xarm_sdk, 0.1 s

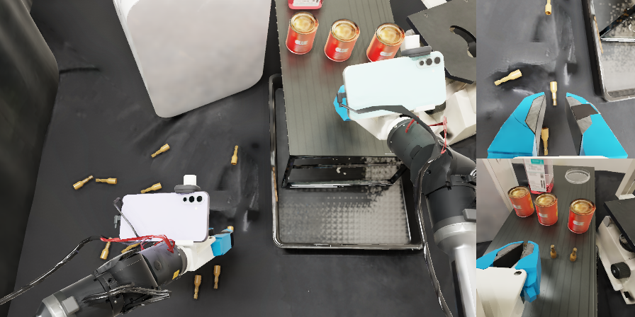R 476 -232 215, 79 15 -59, 15 -99 -5, 5. L 239 5 72, 40 -34 -85, -11 -94 33, 25. Camera 47 -20 886, 40 -1 -92, 1 -100 2
right.set_servo_cartesian([476.1, -231.8, 215.3, -175.5, -53.8, 4.9])
right.set_gripper_position(33)
left.set_servo_cartesian([238.9, 5.3, 71.6, 158.9, -24.5, 2.5])
left.set_gripper_position(152)

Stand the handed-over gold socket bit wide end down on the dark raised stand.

right.set_servo_cartesian([487.4, -236.4, 219.9, -180.1, -55.9, 6.6])
right.set_gripper_position(0)
left.set_servo_cartesian([240.1, 4.9, 63.7, 159.1, -23.7, 3.8])
left.set_gripper_position(156)
